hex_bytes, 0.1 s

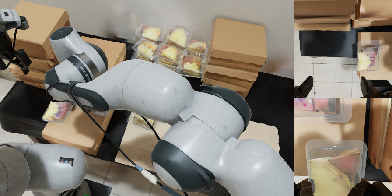R -200 811 506, 11 99 -5, 26 2 96, 64. L -456 652 545, -1 100 -4, 96 0 -27, 89. Camera 954, 0 83 55, 100 0 0

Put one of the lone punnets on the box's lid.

80280183C800800800BD2800800800800800800006
